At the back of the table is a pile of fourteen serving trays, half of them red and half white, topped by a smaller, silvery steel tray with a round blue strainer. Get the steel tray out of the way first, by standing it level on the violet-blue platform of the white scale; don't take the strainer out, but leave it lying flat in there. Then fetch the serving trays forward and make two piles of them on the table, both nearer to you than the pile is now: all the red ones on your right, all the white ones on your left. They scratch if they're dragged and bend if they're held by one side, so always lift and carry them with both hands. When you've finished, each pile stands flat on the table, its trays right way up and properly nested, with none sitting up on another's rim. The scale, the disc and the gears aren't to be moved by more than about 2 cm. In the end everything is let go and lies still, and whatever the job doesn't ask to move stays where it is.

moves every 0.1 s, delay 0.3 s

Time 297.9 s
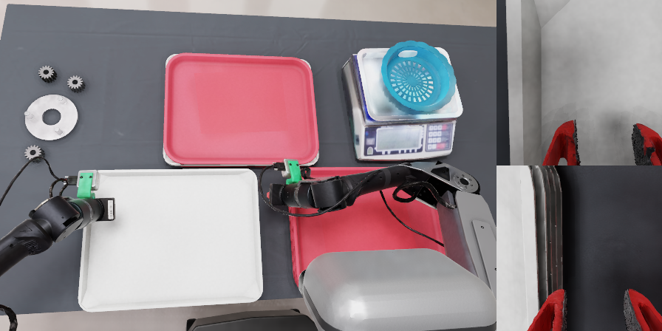C573 R546734296471594520596529505024 L438735287507596526600491504024

R508499515502501498500 L509498514500500497500
R508498516 L509498514
R508498517501501498500 L509498514500501498500
R508498517502502498500 L510499513500501497500
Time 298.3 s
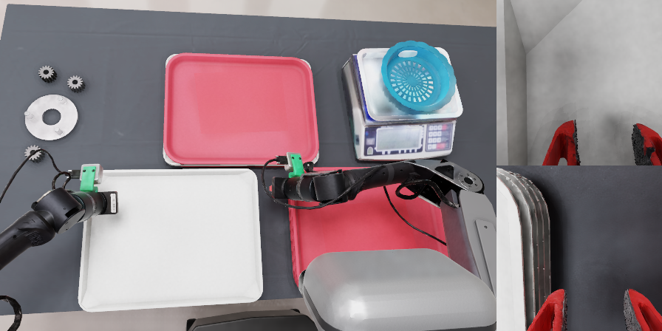C573 R548734300472594522596527505024 L440735291510596525599489504024

R507498516502501498500 L509499513
R508499515502501498500 L509498514500501498500
R506499513 L508498511
R505499512501501499500 L508498511500501498500
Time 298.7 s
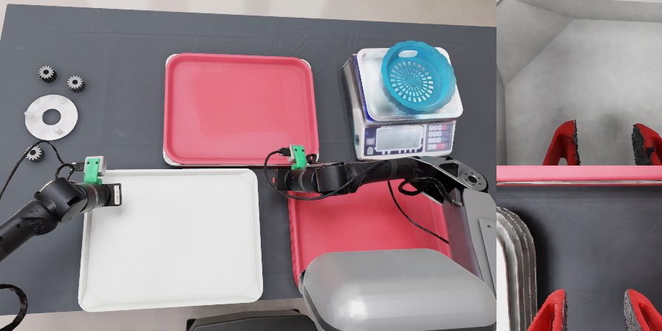C573 R550734305474594523597525505024 L442735294512596525599486504024

R506499514502500498500 L508499511499501497500
R507499516 L509498513
R508499516502501498500 L510498514500501497500
R508498516502502498500 L510498514500501497500
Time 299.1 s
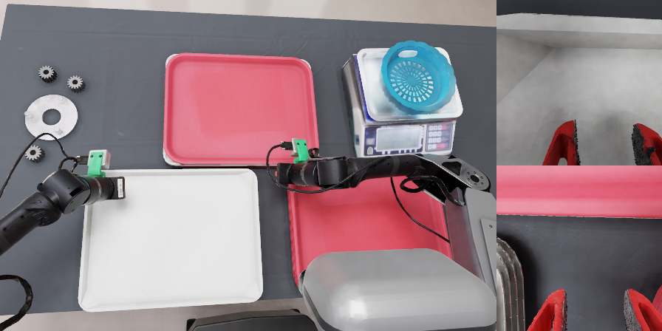C573 R552734310476594525597523505024 L444735298515596524599484504024

R508498516 L509499514
R508499516502501498500 L510498514500501498500
R508499516502501498500 L511498513500501497500
R505499512 L507498510
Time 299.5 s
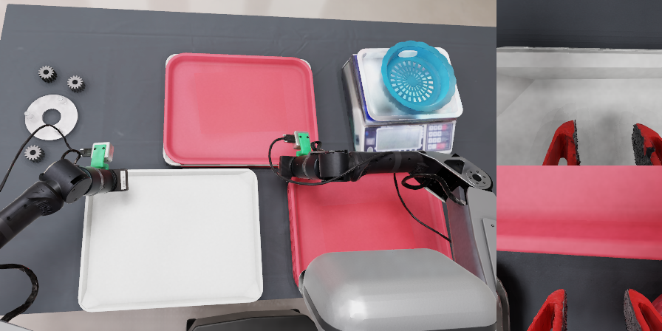C573 R554734315478594528598521505024 L446735303518595524598480504024

R505499513501501499500 L507498510500501498500
R506499514502501498500 L508499512500501497500
R507499515502501498500 L510498514500501497500
R507498515502501498500 L510498513500501497500
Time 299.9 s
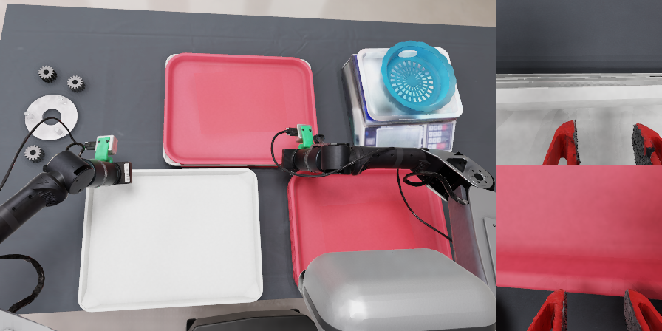C573 R557734321480593530598519505024 L449734307521595523597477503024

R506498516 L510498514
R506498517502500498500 L510498514500501498500
R506499516502501498500 L511498514499501497500
R506499515502501498500 L510498514499501497500
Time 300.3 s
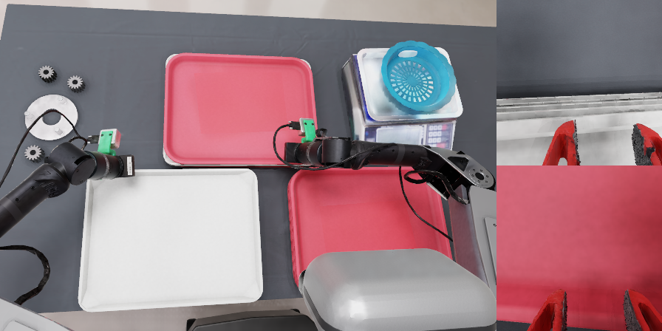C573 R559735326483593532598517504024 L451734311524594523597474503024

R504498512 L508499510
R504498512502500499500 L508499510500501498500
R504498514 L509499511
R505499515502501499500 L509499513500500497500
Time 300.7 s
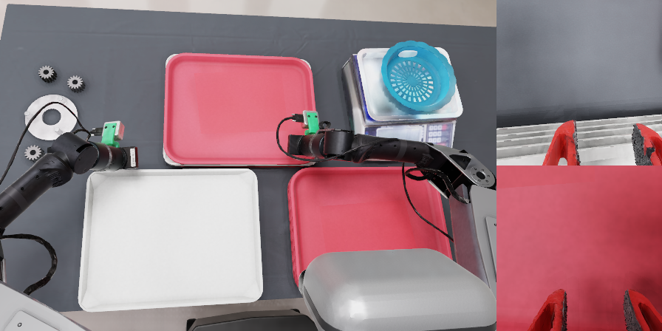C573 R562735331486593534599514504024 L453734316527594522596471503024

R506498516502501498500 L511499513500501497500
R504498515 L509499514
R503498516502500499500 L510499514500501498500
R504498515502501498500 L511499513500501497500
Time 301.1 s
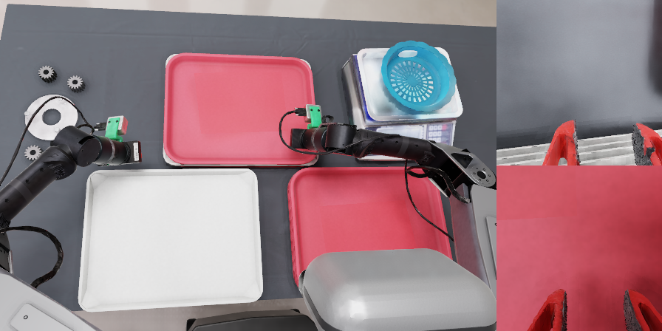C573 R565735337488593536599512504024 L455735320531593521595468503024

R504499514 L511499513500501497500
R502498511502500499500 L509499510
R503498512 L509499510500501498500
R503498513502500499500 L509499511
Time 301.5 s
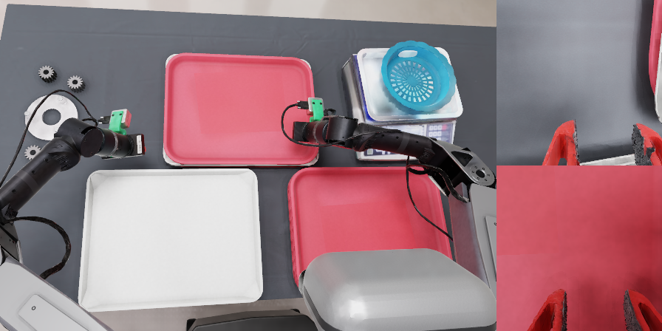C573 R567736343490592538599510504024 L458735324533592521594465503024

R505499515 L509498514500500498500
R504498515502501498500 L511498514500501497500
R504498515 L511499513
R504498515502500498500 L510499513499501498500
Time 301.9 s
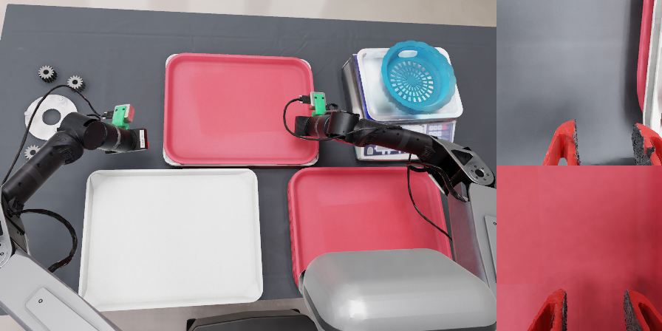C573 R569736347491591540600508504024 L459736328535591521593464503024

R503498515 L511499513
R503498515502500499500 L511498514500500498500
R502498511 L510499509
R502498511 L508499509500501498500
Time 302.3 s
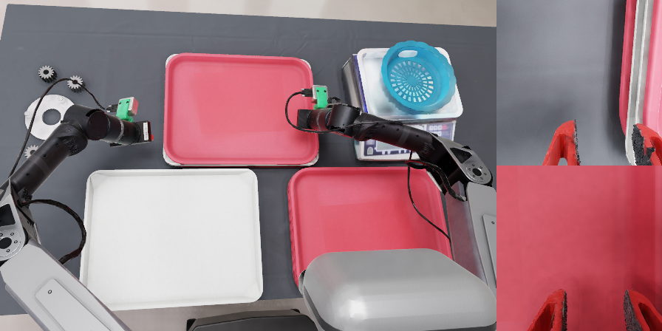C573 R572736353493591542600506503024 L462736333538590520592460503024

R503498513501500499500 L508499510
R504498515 L510499513500501498500
R502498514501501499500 L512499512
R502498514 L511499513499501498500
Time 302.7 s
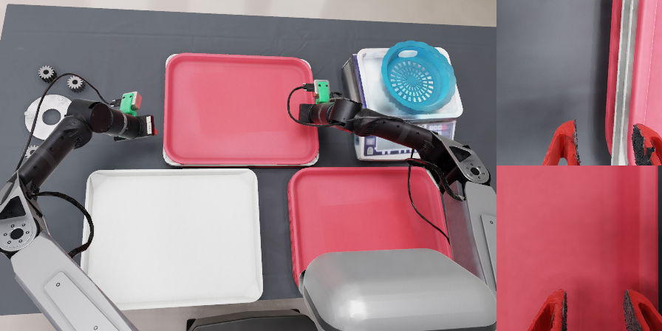C573 R574736358495590543600504503024 L464736337540589520591458503024

R502498514501500499500 L511499512
R502498514 L511499513
R502498513501500499500 L512498511500501498500
R500498511 L510498509
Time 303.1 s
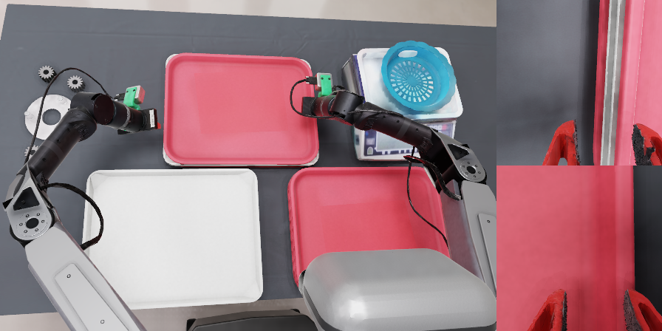C573 R576737363497589545600502502024 L466737342542589520590456503024

R500498510 L508499508
R500498510501500500500 L508500508
R501498509 L508500507499501499500
R500498508 L508499507
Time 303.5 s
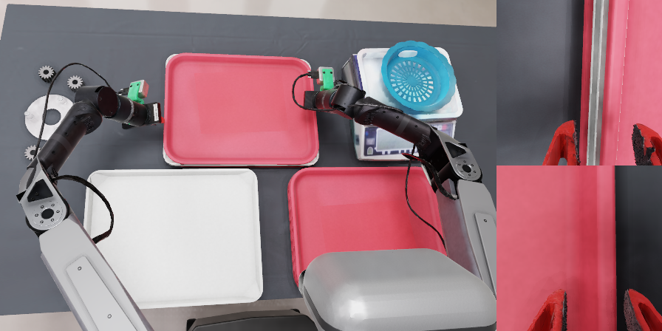C573 R578737367498589545600501503024 L468737345543588520589455503024

R500498508 L508499506
R499498507 L508499506
R498498506 L507499504
R498499504501500500500 L505500503500501499500
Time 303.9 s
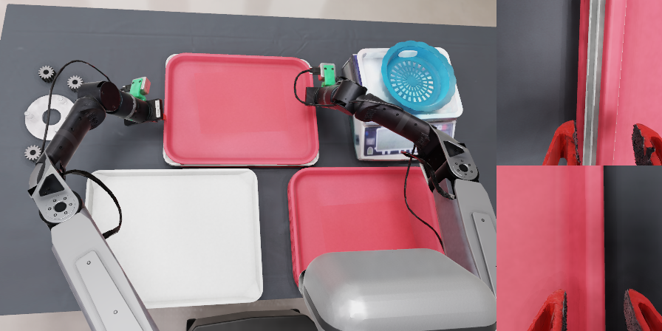C573 R579737370498589546600501503024 L470738348544588519589455504024

R497501504 L504501502
R498502503 L503503502
R498502503 L505503502
R498502502 L505503500
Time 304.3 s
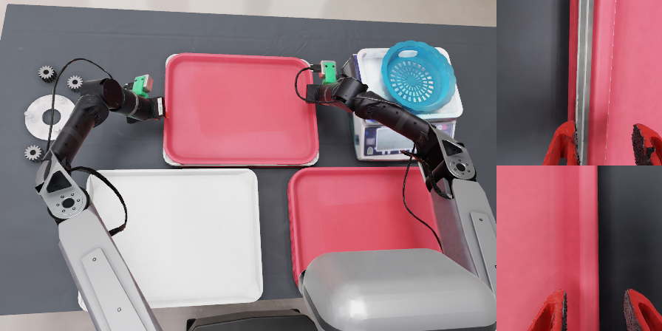C573 R580737372498589546600501502024 L471738349545587519589454503024

R497503500 L505503499
R497503500 L503503499
R497504499 L503503499
R497504499 L503502499
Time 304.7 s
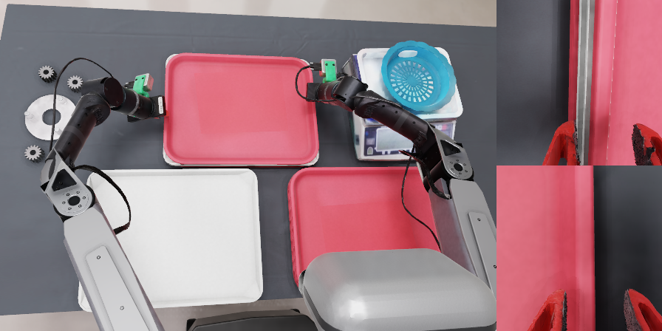C573 R580738374499588547600500502024 L471739350545587520589454503024

R497503499 L503502499
R497503500 L503502500
R498503500 L503502499
R497503500 L503502499
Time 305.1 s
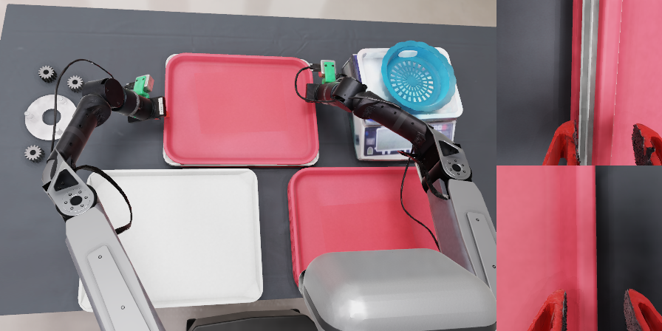C573 R580739374498588547600501502024 L471739350545587519589454503024

R497503499 L503502499
R497503500 L503503500
R497503500 L503503500
R498503500 L504502500
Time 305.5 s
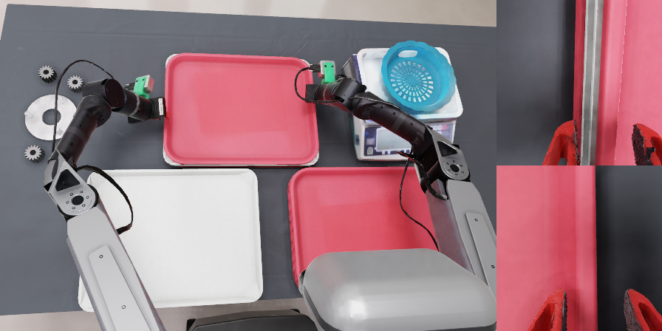C573 R580740374498588547600501502024 L471740350545587519589454503024

R497503499 L504502499
R498502499 L503501499
R498501500 L503501499
R497500500 L503500499
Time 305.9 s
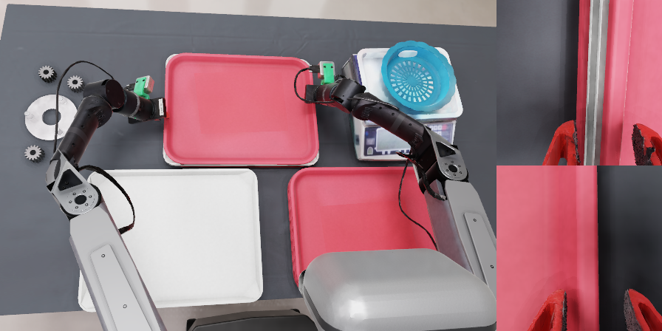C573 R580741374498588547600501502024 L471741350545587519589454503024

R497500500 L503500499
R497500500 L502500500
hold
L503500500
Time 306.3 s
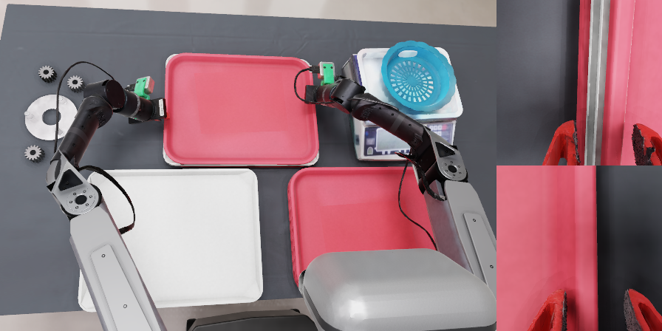C573 R580741374498588547600501502024 L471742350545587519589454503024

L502500499
hold
hold
R500499500500500500476 L500500500500500499475
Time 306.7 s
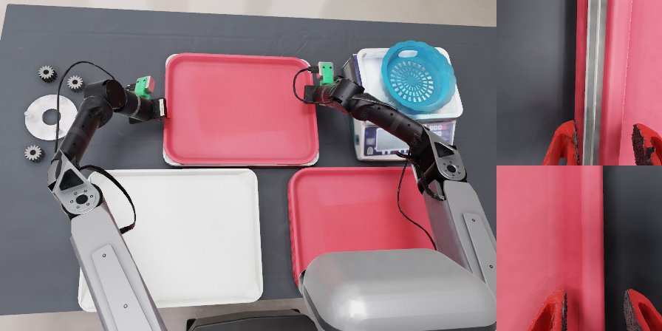C573 R580741374498588547600501502024 L472742350545587519589454503024

R500499500500500500476 L500500500500500499475
R500500500500500500488 L500500500500500500488
R501500500500500500490 L499501500500500501492
R501500500500501500490 L499500500500500500492
R501500500500501500490 L498501500500500500492
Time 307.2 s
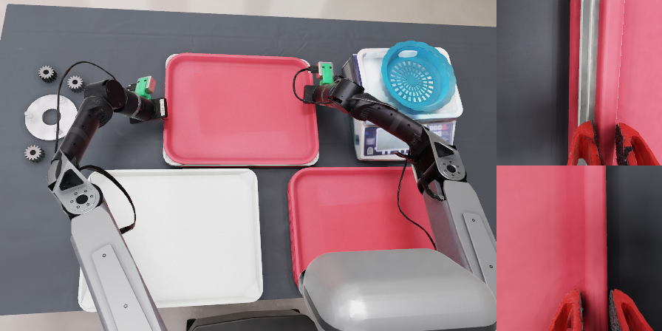C573 R579741374498588547600501503011 L472741350546587519588453502009

R500497500 L499498500
R500495500 L499495500
R501491500 L500491500
R500486500 L499487500
R500481502 L499482501
R499477504 L499478504
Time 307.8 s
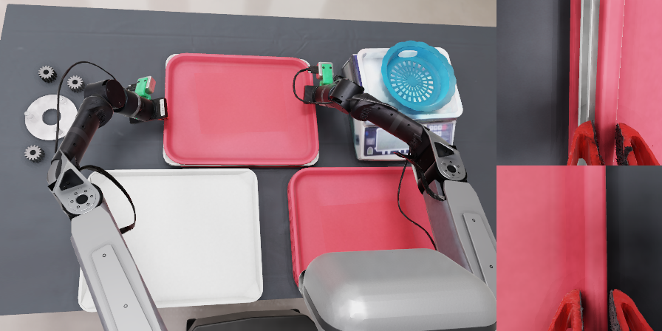C573 R579741373498588547600501502011 L472741350546587519588453503009

R500481506 L500482505
R500487506 L500488505
R500492504 L500493504
R500493503 L501495503
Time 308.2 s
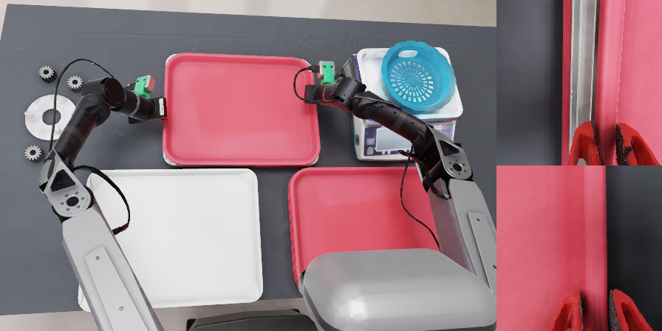C573 R579737373498589546600501502011 L472737349546587518588453503009

R500493503 L501494503
R500494503 L501494503
R499495503 L500495503
R499497501 L500497502
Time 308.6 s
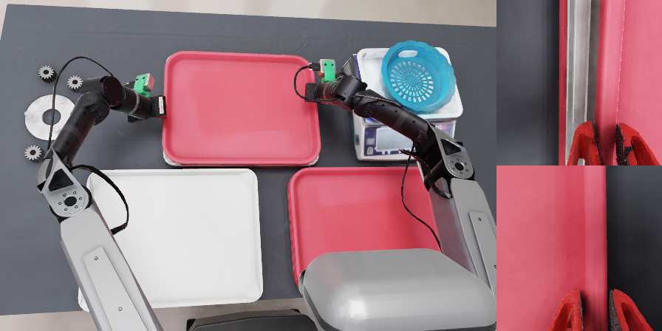C573 R579736373498589546600501502011 L472737349546587518588453503009

hold
hold
hold
hold
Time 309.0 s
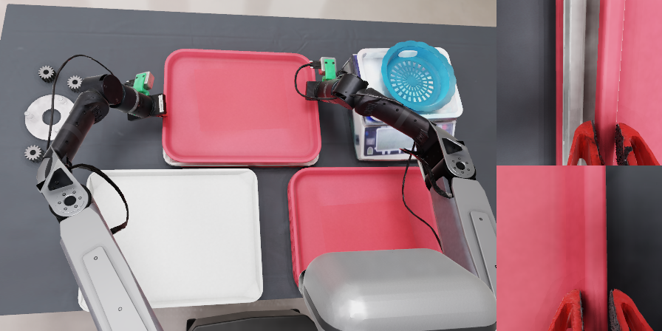C573 R579735373498588547600501502011 L472735350546587518588453502009

R502498496 L503497496
R506495492 L506494491
R508493490 L508492489
R511492490 L507492489
R512492490 L507492489
R511492490 L507492489
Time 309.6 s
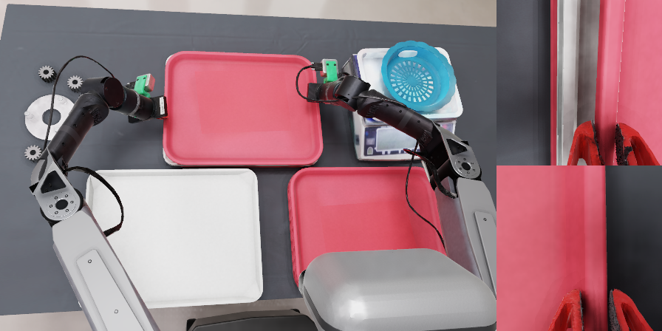C573 R580734371498589546600501502011 L473734347545587518588453503009

R511492490 L506492490
R511492490 L506491490
R509495495 L504495494
R509496495 L505495494
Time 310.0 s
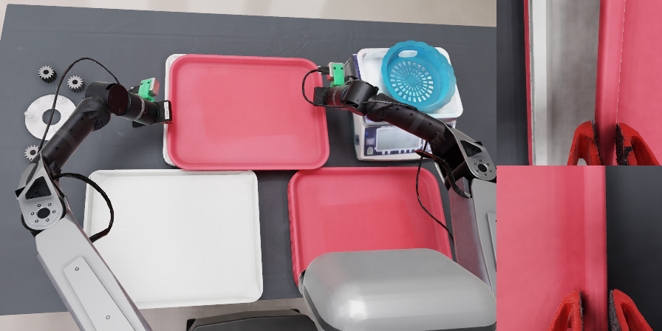C573 R584730366498589546600501502011 L477731343545587518588453503009

R509495492 L507494491
R509494489 L508493489
R511494490 L508493490
R512494490 L508493490
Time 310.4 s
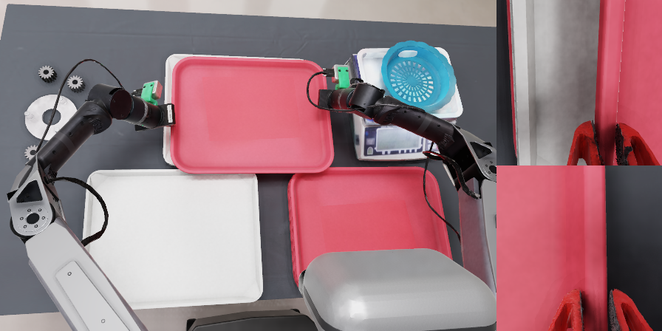C573 R586728363498589546600501502011 L479729339545587518588453503009

R511494489 L509493489
R511494489 L509493489
R512494490 L509493489
R509496494 L506495494
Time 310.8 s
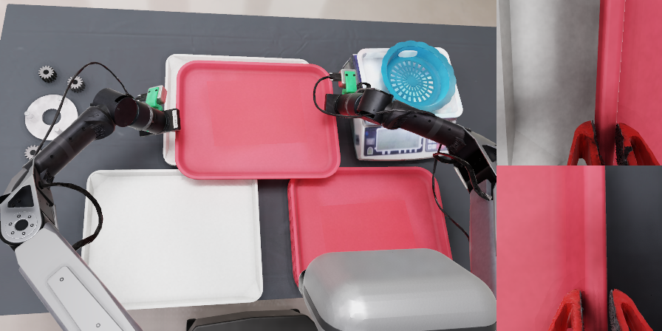C573 R590726359498589546600501502011 L482727335545587518588453503009

R509496494 L506495494
R510495492 L507494492
R510494489 L509493490
R511494489 L509493490
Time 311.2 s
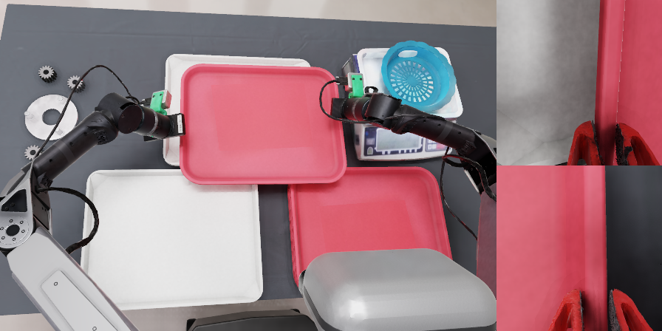C573 R592724356498588547600501502011 L485725332545587518588453503009

R511494490 L509493490
R512495490 L510493489
R512495489 L509493489
R512495489 L509493489
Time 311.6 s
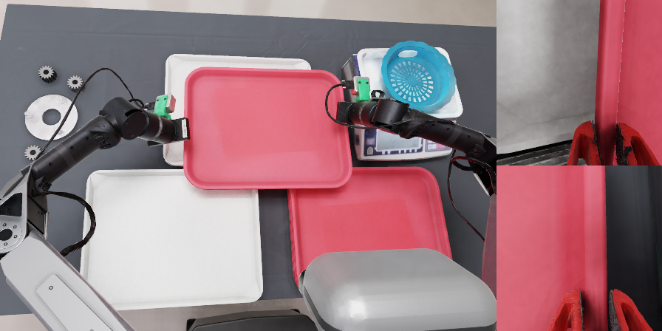C573 R595722352498588547600501502011 L488722328545587518588453503009

R508497493 L506496493
R508497492 L507495493
R510496490 L509494491
R511495489 L510493490
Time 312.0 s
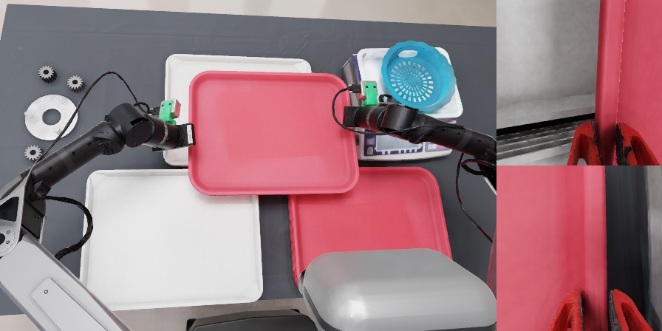C573 R598719349498588547600501503011 L491720324545587518588453503009

R512495489 L510493490
R511495489499500499490 L510493490
R511495489 L510493489
R512495489 L510493489
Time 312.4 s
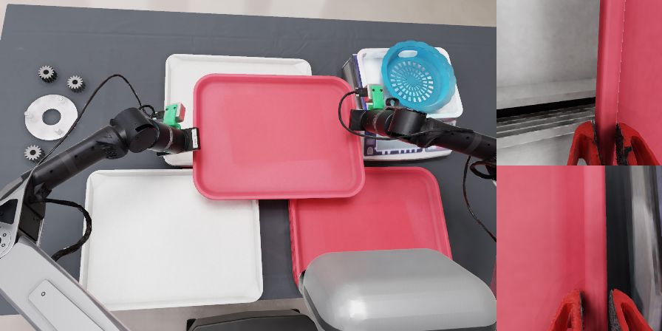C573 R602717345498588547600501503011 L495718321545587518588453503009

R512495488 L510493489
R509498492 L506496494
R509498492 L507496494
R511497490 L508495492
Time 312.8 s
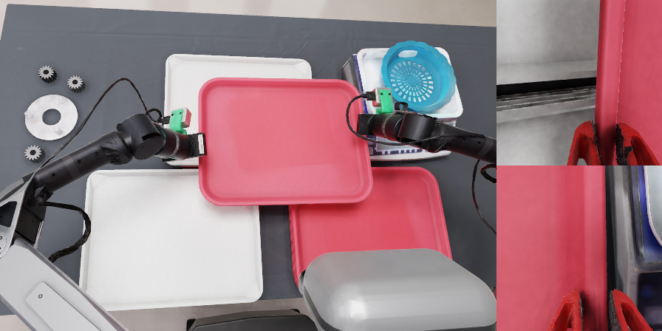C573 R605714341498588547600501503011 L498715316545587518588453504009

R512496488 L511494490
R512496488 L511494490
R512496488 L510494490
R510497490 L508495491
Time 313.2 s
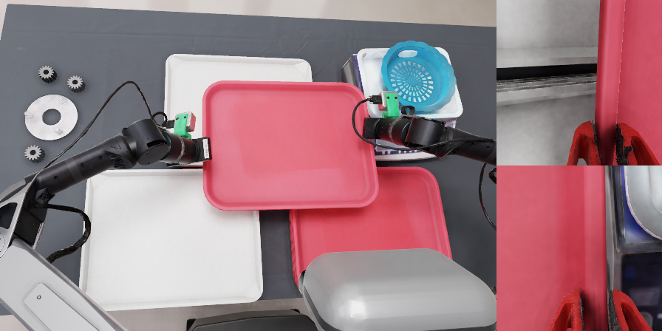C573 R608712338498588547600501503011 L501714313545587518588453504009

R511499490 L509497491
R512501489 L510498490
R512502487 L511499489
R513503487 L512500489
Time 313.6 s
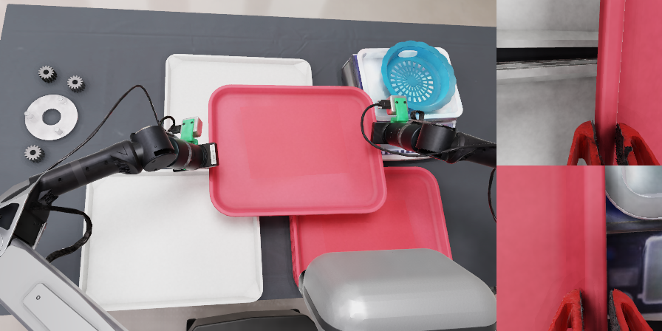C573 R611711335498588547600501503011 L504712310545587518588453504009

R514503487 L512501489
R514504487 L513501489
R514504487 L513501488
R514504487 L512501488500500500492
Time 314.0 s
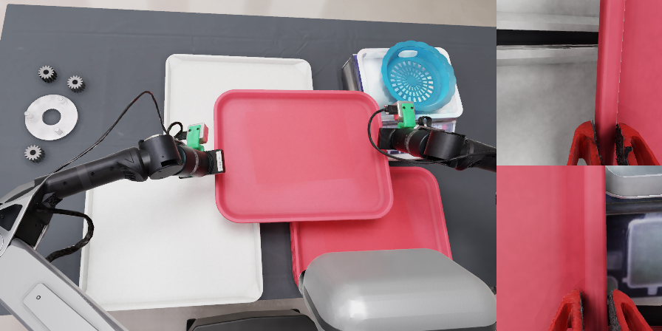C573 R615710331498588547600501503011 L508711306545587519588453504009

R510505491 L509501492
R511504491 L509501492
R512504490500500500490 L511501490
R514504487 L513501488
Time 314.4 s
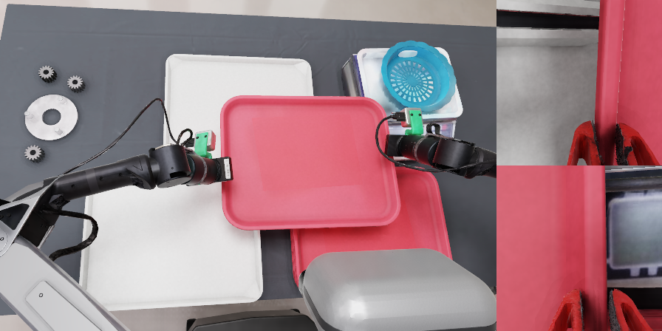C573 R619710327498588547600501503011 L512711302545587519589454504009

R515504487 L513502488
R514504487 L513501488
R514504487 L513501488
R514504487 L513501488
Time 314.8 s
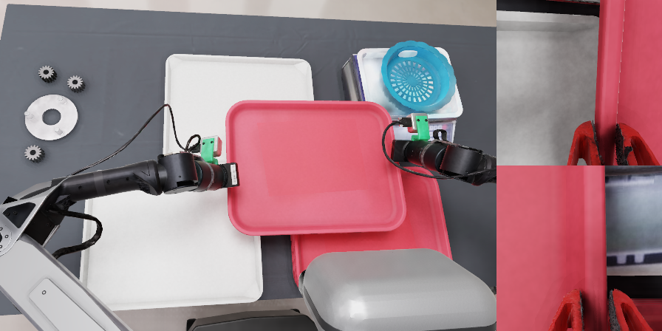C573 R622710324498588547600501503011 L515711299545587519589454504009

R515504487 L513501488
R511504491 L509501492
R511505491 L510502493
R512505490 L511503491
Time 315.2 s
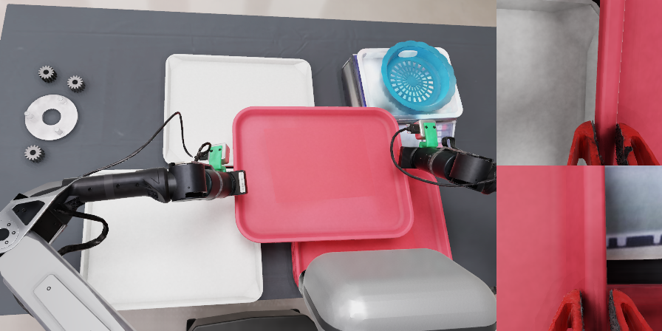C573 R627710320498588547600501503011 L520711295545587519589454504009

R514506487 L513503488
R515506486 L513503488
R515506487 L514503488
R515505487 L514503488
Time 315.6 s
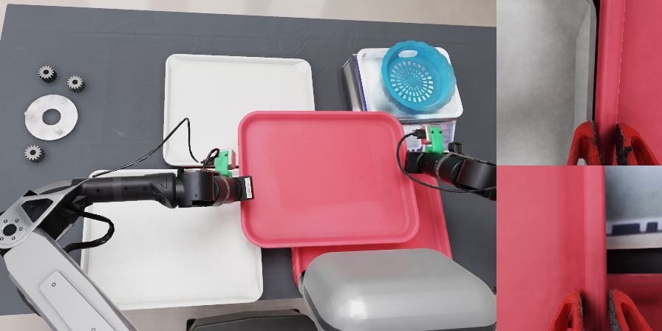C573 R631710316497588547600501503011 L524712292545587519589454504009

R512505488 L512502490
R512506489 L512502490
R513506488 L513503490
R515507487 L514504489
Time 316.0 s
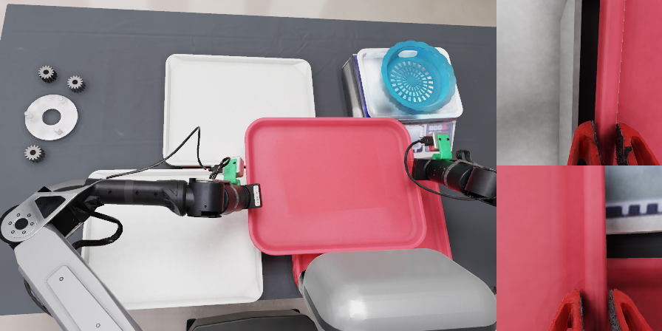C573 R635711313498588547600501503011 L528712288545587519589454504009

R515507486 L514504488
R515506487 L514503488
R515506487 L514503488
R515506487 L515503489
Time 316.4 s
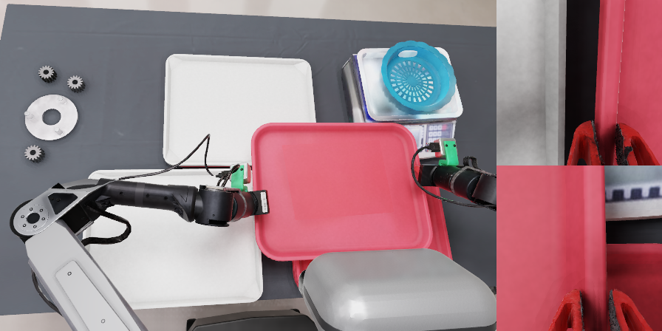C573 R639712310498588547600501503011 L532713285545587519589454504009

R515507486 L515504488
R512506489 L512503491
R511506489 L512502490
R512506489 L513502490
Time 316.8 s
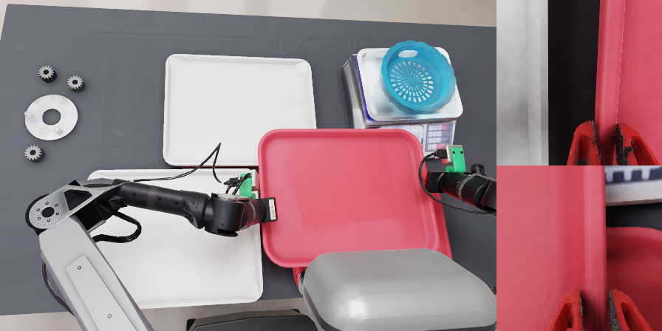C573 R643713306497588547600501503011 L536714281545587519589454504009

R515506487 L515503488
R515506486 L516503488
R515506486 L515503488
R515506486 L515503488
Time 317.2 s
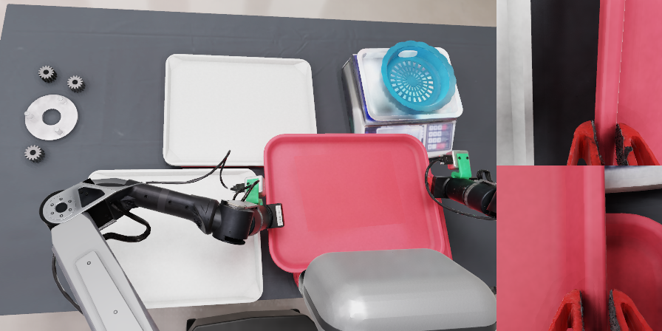C573 R648714303497588547600501503011 L541715278545587519589454504009

R515506486 L516503488
R515506486 L516503488
R511505489 L512502490
R511506489 L512503490
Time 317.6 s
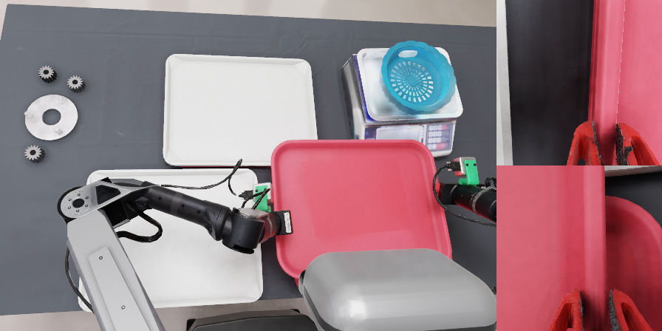C573 R652715299498588547600501503011 L545716274545587519589454504009

R512507489 L513504490
R514508488 L515505489
R512508489 L513504490
R511509490 L512506491
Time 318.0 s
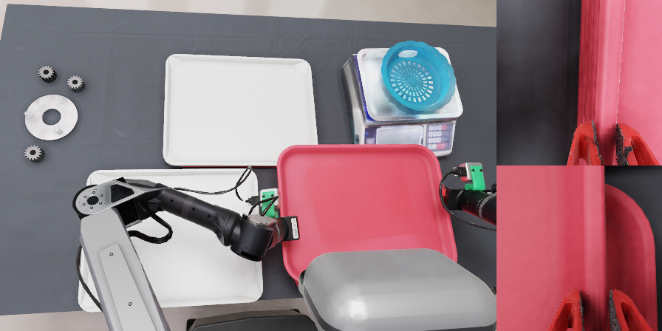C573 R656716297498588548600501503011 L549717272545587519589454504009

R511512490 L512508491
R511514490 L513510491
R512515489 L514510490
R513514489 L514511490
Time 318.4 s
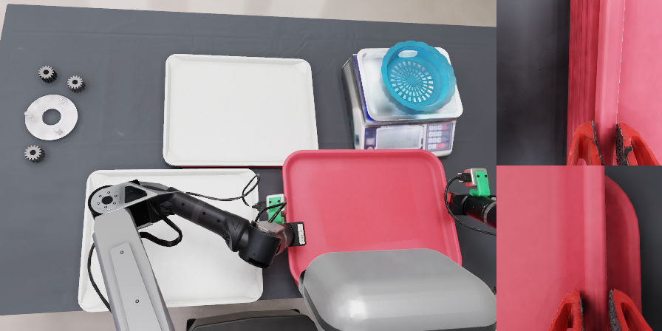C573 R659717294498588548600501503011 L552719269544587520589454504009

R512513489 L513510490
R510514490 L511510491
R509515491 L510511492
R509515491 L510511492
